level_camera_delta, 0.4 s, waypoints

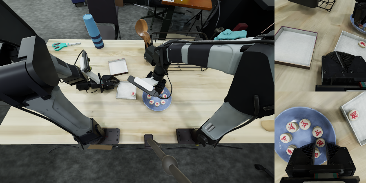R 91 501 222, -13 97 -22, -82 3 57, 28. L -113 495 287, 90 30 31, 36 -12 -92, 0. Camera 525, 1 92 40, 100 -2 0

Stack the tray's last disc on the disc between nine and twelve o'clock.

R498476502501501500511 L499506495497500503500
